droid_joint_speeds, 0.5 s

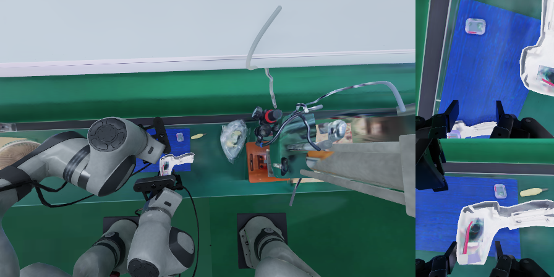R joints -30 -40 106 -151 46 168 33, 284 93 114, 51 5 -86, 8 -100 0, 53. L joints -30 -3 8 -148 9 142 44, 398 163 129, -3 10 -99, -96 -27 0, 54. Camera 370 -65 797, 8 -1 -100, -2 -100 1

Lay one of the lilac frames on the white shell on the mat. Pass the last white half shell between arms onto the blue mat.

[-0.01, -0.01, 0.01, 0.00, 0.01, 0.00, -0.01, 0.86, -0.26, 0.12, -0.32, 0.33, 0.00, -0.33, -0.43, 0.00]
